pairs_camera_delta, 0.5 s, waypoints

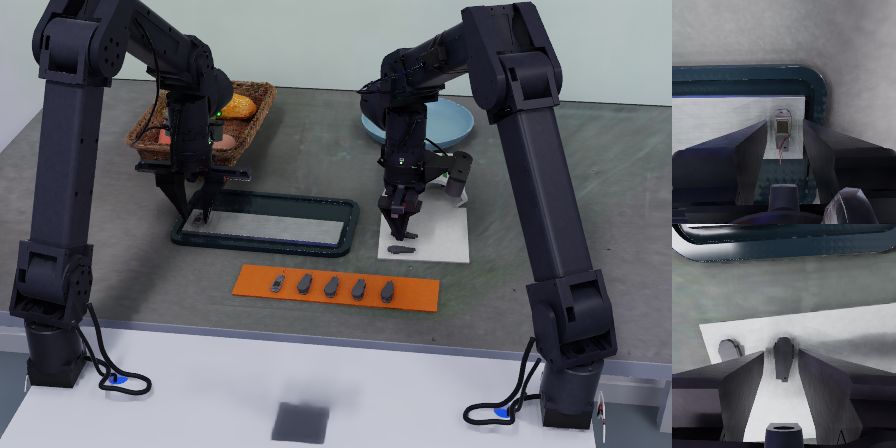R 97 6 1395, 0 86 51, 21 -50 84, 26. L -210 -14 1411, 0 86 52, -99 -9 15, 26. Camera 761, 0 -85 -53

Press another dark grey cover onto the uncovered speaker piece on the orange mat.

R: position x=+0 y=+3 z=+2 rotation rx=+0.5 ry=+0.0 rz=+0.0 grip=-14 | L: position x=+0 y=+2 z=+2 rotation rx=+0.0 ry=-0.4 rz=-0.1 grip=-17
